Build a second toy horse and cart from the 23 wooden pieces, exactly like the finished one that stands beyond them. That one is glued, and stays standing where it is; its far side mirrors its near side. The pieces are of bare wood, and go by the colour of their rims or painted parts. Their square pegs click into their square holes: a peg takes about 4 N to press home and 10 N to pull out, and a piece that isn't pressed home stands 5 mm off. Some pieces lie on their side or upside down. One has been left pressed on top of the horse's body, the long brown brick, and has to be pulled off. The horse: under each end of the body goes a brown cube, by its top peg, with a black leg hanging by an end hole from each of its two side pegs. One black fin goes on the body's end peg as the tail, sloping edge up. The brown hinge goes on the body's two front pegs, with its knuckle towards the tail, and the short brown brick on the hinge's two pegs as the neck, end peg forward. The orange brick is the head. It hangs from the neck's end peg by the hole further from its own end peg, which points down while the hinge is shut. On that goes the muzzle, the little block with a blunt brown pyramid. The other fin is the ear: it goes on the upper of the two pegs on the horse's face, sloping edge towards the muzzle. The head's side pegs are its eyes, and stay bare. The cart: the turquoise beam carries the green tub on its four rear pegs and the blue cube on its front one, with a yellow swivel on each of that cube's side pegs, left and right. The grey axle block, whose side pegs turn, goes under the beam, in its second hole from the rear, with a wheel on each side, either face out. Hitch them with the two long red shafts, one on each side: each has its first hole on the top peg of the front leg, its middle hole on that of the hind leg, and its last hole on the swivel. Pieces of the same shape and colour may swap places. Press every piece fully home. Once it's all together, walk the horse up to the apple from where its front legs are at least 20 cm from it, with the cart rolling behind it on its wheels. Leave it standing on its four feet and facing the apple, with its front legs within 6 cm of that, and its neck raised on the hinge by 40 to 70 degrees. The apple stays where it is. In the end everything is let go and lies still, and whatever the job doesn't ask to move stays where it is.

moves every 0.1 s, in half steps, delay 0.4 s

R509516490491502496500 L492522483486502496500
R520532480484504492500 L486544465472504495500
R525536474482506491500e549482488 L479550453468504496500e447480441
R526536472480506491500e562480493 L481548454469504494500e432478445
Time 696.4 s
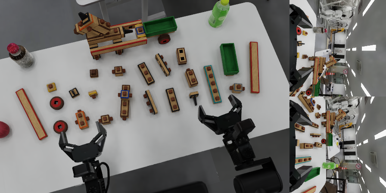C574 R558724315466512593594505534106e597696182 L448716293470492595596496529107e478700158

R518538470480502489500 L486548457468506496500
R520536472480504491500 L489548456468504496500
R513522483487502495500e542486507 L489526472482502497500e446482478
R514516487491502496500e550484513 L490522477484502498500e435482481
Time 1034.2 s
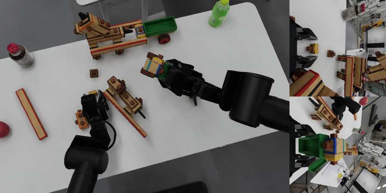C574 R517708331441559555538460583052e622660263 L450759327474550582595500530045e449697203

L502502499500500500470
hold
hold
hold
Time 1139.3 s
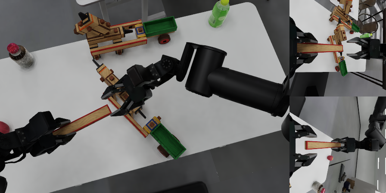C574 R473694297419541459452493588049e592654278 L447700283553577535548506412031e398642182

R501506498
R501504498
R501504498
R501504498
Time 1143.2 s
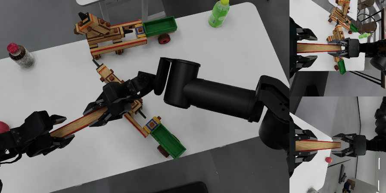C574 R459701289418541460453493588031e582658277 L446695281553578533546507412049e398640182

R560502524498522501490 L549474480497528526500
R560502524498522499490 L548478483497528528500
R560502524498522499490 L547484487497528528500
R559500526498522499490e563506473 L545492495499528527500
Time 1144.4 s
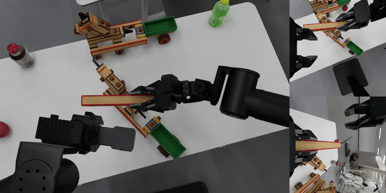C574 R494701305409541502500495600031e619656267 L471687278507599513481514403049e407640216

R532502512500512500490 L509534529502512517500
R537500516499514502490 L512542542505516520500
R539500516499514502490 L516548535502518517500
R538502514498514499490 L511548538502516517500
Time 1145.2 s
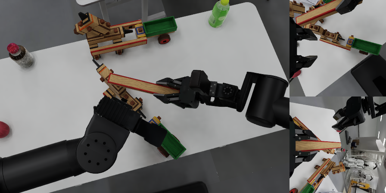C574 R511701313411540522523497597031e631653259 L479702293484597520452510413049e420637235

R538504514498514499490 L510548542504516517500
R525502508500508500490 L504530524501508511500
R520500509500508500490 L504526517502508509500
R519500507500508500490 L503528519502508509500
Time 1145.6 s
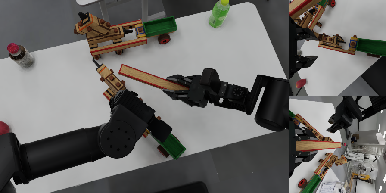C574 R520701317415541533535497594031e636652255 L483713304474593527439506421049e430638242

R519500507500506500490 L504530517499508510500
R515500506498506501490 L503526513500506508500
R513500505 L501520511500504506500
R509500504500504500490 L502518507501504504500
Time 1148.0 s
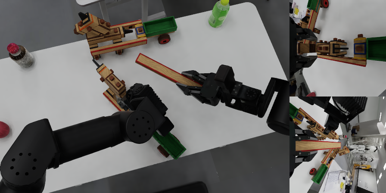C574 R529701321419541542546498589031e640649251 L486725316466587535428500430049e442644248

L494518507
L495516505
L497512503e500520494
L497512503e500520494
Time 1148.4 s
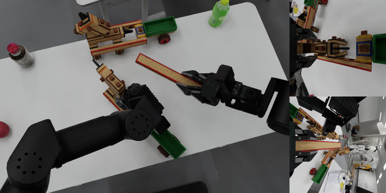C574 R529701321419541542546498589031e640649251 L483730317465587536428500430049e443646248

L497514503
L496512507
L498506506502500501460
L501502502500500500460
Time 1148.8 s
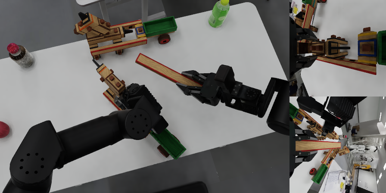C574 R529701321419541542546498589031e640649251 L482733318465587536428500431049e443648248

L502500501500500500463
L500500500500500500469
L500500500500500500469
L502500501500500500469
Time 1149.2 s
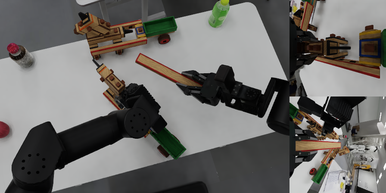C574 R529701321419541542546498589031e640649251 L481735319465587536428500430035e443650247

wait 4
R494514498487504509490
R488528497475504516490
R484538492470504519490
R483538494470504519490
R483540494470502519490
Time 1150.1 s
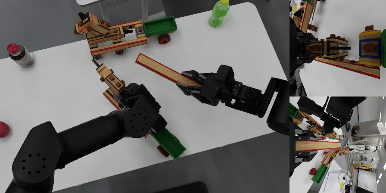C574 R529702321419541542546500589031e640650251 L481735319465587536429500430031e444650247

R485538494470504519490
R485538494468504519490
R485538494468504519490
R485538496470504519490
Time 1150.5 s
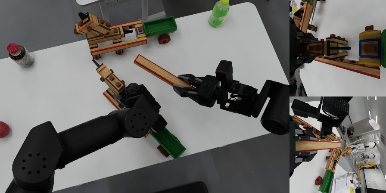C574 R526708320414537536547525585031e637654252 L481735319465587536429500430031e444650247

R483538494470504521490
R483536495470504519490
R483536495470504519490
R483536495470502519490
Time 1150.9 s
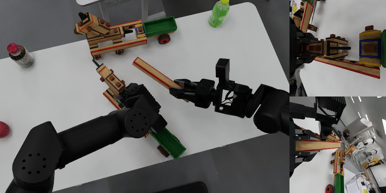C574 R523715319410532531544550575031e633660253 L481735319465587536429500430031e444650247

R483538494470502519490
R485536494470504519490e469538494
R483538494470504519490
R483538494468504521490
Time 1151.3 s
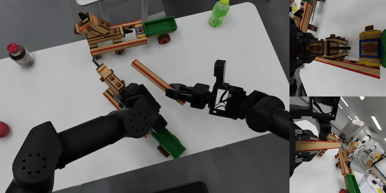C574 R520722319407525527536571561031e628666253 L482735319465587536429500430031e444650247

R483536494468504521490
R483534495470504519490
R483536495470504519490
R483536495470502519490
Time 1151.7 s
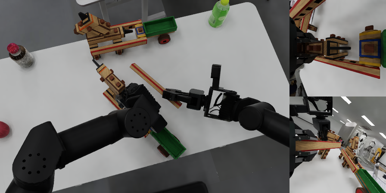C574 R517730318404515525525588540031e621674253 L482735319465587536429500430031e444650247

R483536494470502519490
R479532493473504518490
R477526492478502515490
R480522489482500512490
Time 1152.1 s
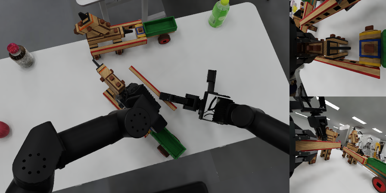C574 R515737317403507525512598519031e612679253 L482735319465587536429500430031e444650247

R489512495490500506490
R489502495
R486498490
R483496487
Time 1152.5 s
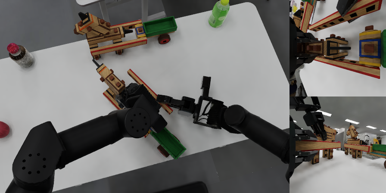C574 R512742316404501527502600504031e605683254 L482735319465587536429500430032e444650247

R485498486
R487498488
R488500489
R493498494
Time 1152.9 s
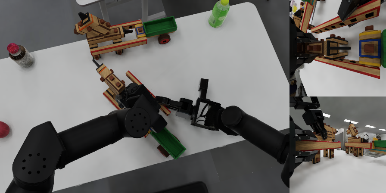C574 R510743315404500527500600501031e603684253 L482735319465587536429500430032e444650247

R497498497
R496498499
R496498499
hold
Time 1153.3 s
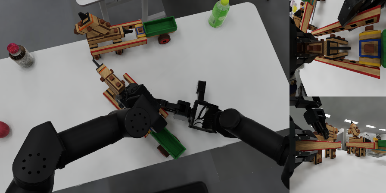C574 R508743313404500527500600501031e603685252 L482735319465587536429500430032e444650247

hold
hold
R497498497
R495496495
R495498495
R496500493
R499502496
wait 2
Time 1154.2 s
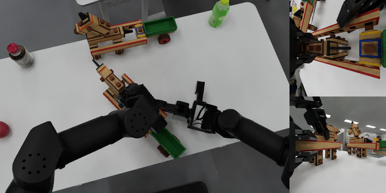C574 R507742312404500526500600501031e603685252 L482735319465587536429500430032e444650247

hold
hold
R505502503498502499490
R507502504
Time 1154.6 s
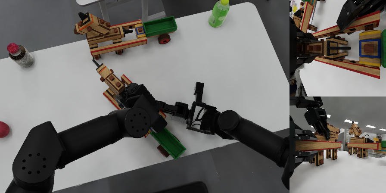C574 R506742311404500526500600501031e603685252 L482735319465587536429500430032e444650247

R502502501
R499500498
hold
hold
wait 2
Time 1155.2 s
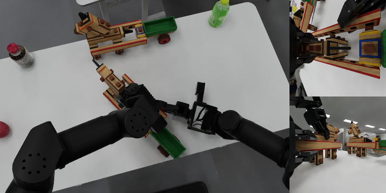C574 R507743312404500527500600500031e604685252 L482735319465587536429500430032e444650247

R498500499
R496500499
R497500497
R495498497
R495498497
R495500497
R497500495
R495500495
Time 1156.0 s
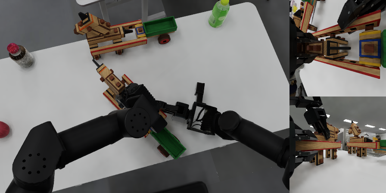C574 R506743311404500527500600500031e604685251 L482735319465587536429500430032e444650247

R493500494
R493500494
R493500494
R495500495
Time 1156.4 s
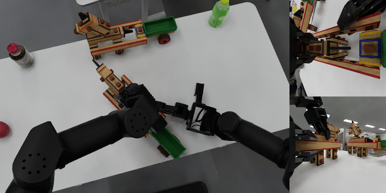C574 R506743311404500527500600500031e604685251 L482735319465587536429500430032e444650247

R497500497
R497500497
hold
hold
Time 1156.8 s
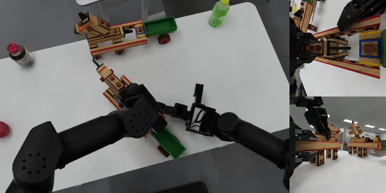C574 R505743310404500527500600500031e604685251 L482735319465587536429500430032e444650247

hold
R498500499500500500519 L500500500500500500519
R500500500500500500519 L500500500500500500519
R506500500500500500517 L508478492500500500516
R514502502500500500505 L511458480499500502505
R520502503 L522440479499500498500
R521502506 L524436477497498495500
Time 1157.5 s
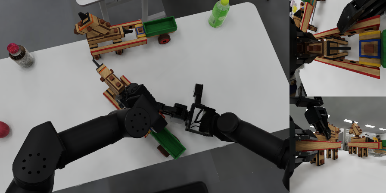C574 R505743310404500527500600500038e604685251 L482735319465587536428500430039e443650247

R515502506 L513458489e486494496
R515502506 L510496494489500487540e488510491
R519500505 L509528488475500477540
R523502506 L506534493474498475540
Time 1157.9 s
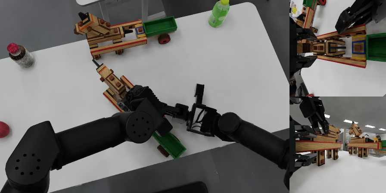C574 R507742310404500527500600500049e605685251 L487726314466588534428499430049e442647247

R523500506 L506536493474496475527
R519500505 L499540498480496482515
R517500506 L493538502490498491506
R514500504 L496534499493500494500
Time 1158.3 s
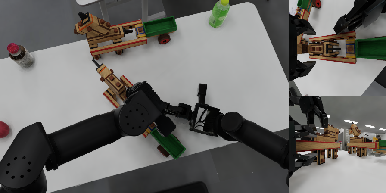C574 R509742310404500527500600500049e606685251 L490728312477594524427500431085e440648246

R511502505 L496526499493498494500
R511500505 L495520503
R509500504 L495516503
R511500505 L496516501
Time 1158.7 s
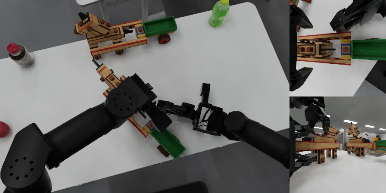C574 R512742311404500527500600500049e607684251 L491735311489599512428500431107e441651246

R509500504 L493516502
R511500505 L491516502
R511500505 L492516500
R509500504 L494512500e502516494
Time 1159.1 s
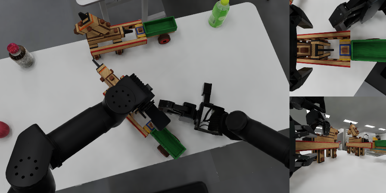C574 R513743311404500527500600500049e608684251 L491739311491599510428500430107e443653246

R505500503 L496506499e501512496
R505500503 L498502499
R505500503 L496498501
R503500503 L496498501
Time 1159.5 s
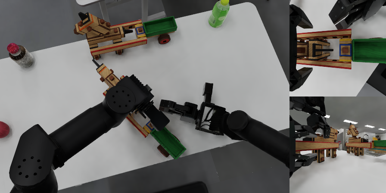C574 R515743311404500527500600500049e609684251 L491742311490599510428500431107e443654246

L494498500
L496498501
L496498501
hold
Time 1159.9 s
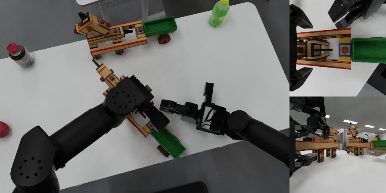C574 R515743311404500527500600500049e609683251 L491743311491599510428500431107e444656245

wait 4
L499508504
L497514503
L499520502
L501522498
L501516496
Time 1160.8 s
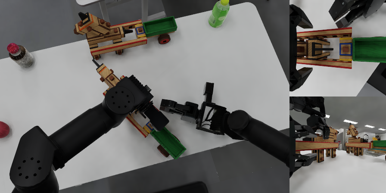C574 R515743311404500527500600500049e609683251 L490743312490599510428500430107e444656245

L499516496
L501518498
L501518496
L501510496500500500460
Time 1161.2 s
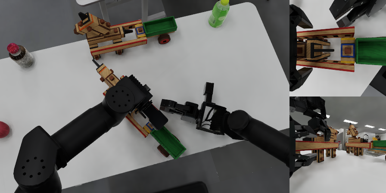C574 R515743311404500527500600500049e609683251 L490745312490599510429500430107e445657246

L501506496500502500460
L503506497500502500460
L501508496500500500460
L501508496500500500460
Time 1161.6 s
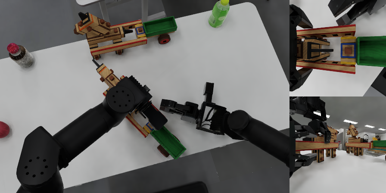C574 R515743311404500527500600500049e609683251 L489747313490599510429500430099e446657246

L501508496500500500460
L502508494497500497490
L503508495493502494490
L501506496501500502460
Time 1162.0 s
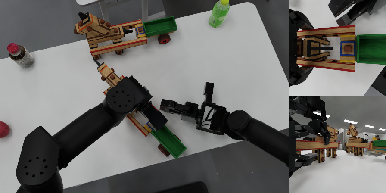C574 R515743311404500527500600500049e609683251 L489747313490599510429500430097e446657246

L498506499510500511460
L501506496503502505460
L504506493495502497490e501512496
L504506493495500495490e502512494
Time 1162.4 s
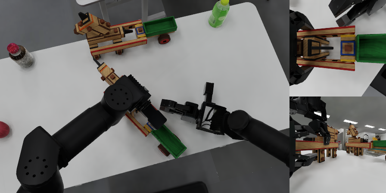C574 R515743311404500527500600500049e609683251 L489747313491599510429500430096e446657245

L503506495
L502506494
L503506495
L503506495
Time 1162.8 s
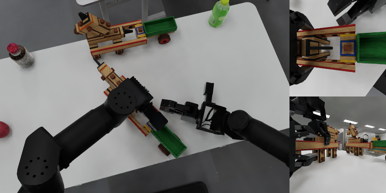C574 R515743311404500527500600500049e609683251 L489747313489599511428500430095e446658245

L502504494
L502504494
L502506494
L503504495
L503504495
L502504494
L502504494
L503504495
L502498499
L499490502499500502490
L487490495499492502490
L471492491502484501490
L461492490502480501490
L462492488502480501490
L459492481502476501490
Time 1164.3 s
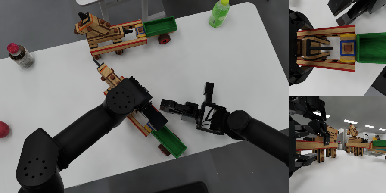C574 R515743311404500527500600500049e609683251 L489747312490599510429500429095e445659244

L454492478502472501490
L451492475500472500490
L451492473500472500490
L452492471502470501490
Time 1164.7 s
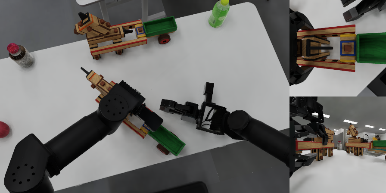C574 R515743311404500527500600500049e609683251 L482747308488599509440500420095e439660241

L452492469502472501490
L449492464502470501490
L444492463502468501490e464512457
L464492478502482501490e476510471
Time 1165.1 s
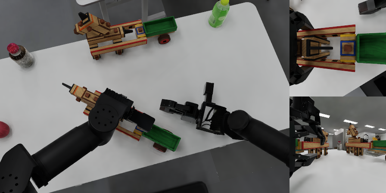C574 R515743311404500527500600500049e609683251 L472747302486599506458499409095e431661235

L464492480501482498490
L451492473502476499490
L459492483502482501490
L459492491502490501490
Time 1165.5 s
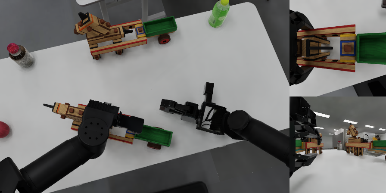C574 R515743311404500527500600500049e609683251 L461747293485599503479499402095e424663227

L445490490502488501490
L444492492502488501490
L446492502502494501490
L436490506
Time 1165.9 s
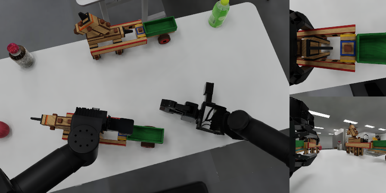C574 R515743311404500527500600500049e609683251 L454747288486599501490500400095e419663222

L436492506
L435490510
L432490513
L439490511
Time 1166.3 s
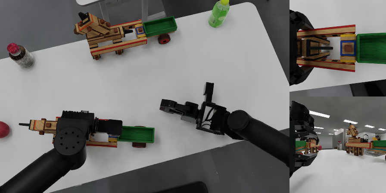C574 R515743311404500527500600500049e609683251 L443747286486599500495499400095e415661217

L437490511
L432490513
L444490510
L446490511
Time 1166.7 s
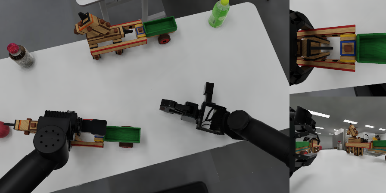C574 R515743311404500527500600500049e609683251 L431747286485599499496499400095e411658213

L443490512
L425488511
L427488510
L454488511e498500493
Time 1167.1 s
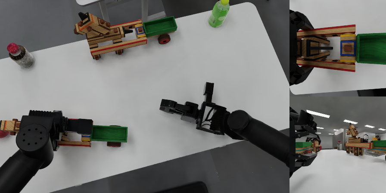C574 R515743311404500527500600500049e609683251 L422747286486599500496499400095e409657211

L462488511e499502496
L466492510
L465490509
L477488510
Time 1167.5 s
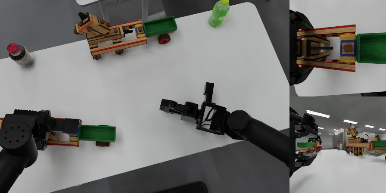C574 R515743311404500527500600500049e609683251 L411747287485599500496499400095e408655210

L479488511
L479488511
L477488510
L477488510
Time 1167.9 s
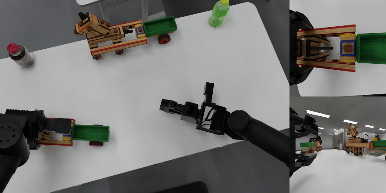C574 R515743311404500527500600500049e609683251 L406747287485599500496499400095e408656209

L479488509
L485490509
L491490510
L493494511
